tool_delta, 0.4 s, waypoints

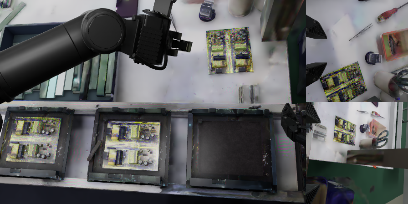R 228 650 209, -8 59 80, 100 0 9, 108. L -66 713 403, 14 89 43, 95 1 -32, 50. Camera 860, -16 93 32, 98 17 0

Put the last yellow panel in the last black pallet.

L544577563514511473501
